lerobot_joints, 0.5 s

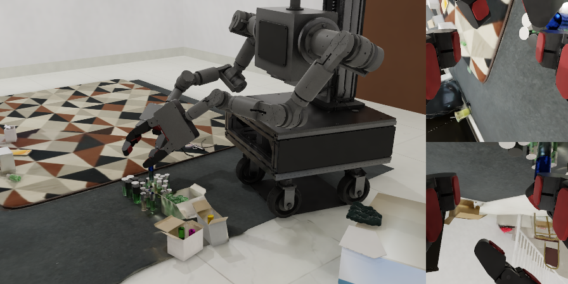R joints 108 -64 62 78 74 -34 -58, 588 -248 185, 61 62 -48, -75 66 -10, 106. L joints -113 -115 158 -58 17 43 53, 594 -198 223, 57 -56 -61, -37 48 -79, 106. Camera 941 1679 947, -32 -88 -34, -94 34 0
{"right_j1.pos": 108.2, "right_j2.pos": -63.8, "right_j3.pos": 62.3, "right_j4.pos": 78.5, "right_j5.pos": 74.4, "right_j6.pos": -34.5, "right_j7.pos": -58.1, "right_grip.pos": 100, "left_j1.pos": -112.8, "left_j2.pos": -114.7, "left_j3.pos": 158.4, "left_j4.pos": -58.0, "left_j5.pos": 17.2, "left_j6.pos": 43.0, "left_j7.pos": 53.2, "left_grip.pos": 100}

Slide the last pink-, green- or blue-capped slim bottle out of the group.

{"right_j1.pos": 108.6, "right_j2.pos": -63.9, "right_j3.pos": 62.1, "right_j4.pos": 79.0, "right_j5.pos": 73.7, "right_j6.pos": -34.5, "right_j7.pos": -56.7, "right_grip.pos": 100, "left_j1.pos": -112.7, "left_j2.pos": -114.2, "left_j3.pos": 156.7, "left_j4.pos": -60.2, "left_j5.pos": 15.4, "left_j6.pos": 43.5, "left_j7.pos": 55.6, "left_grip.pos": 100}
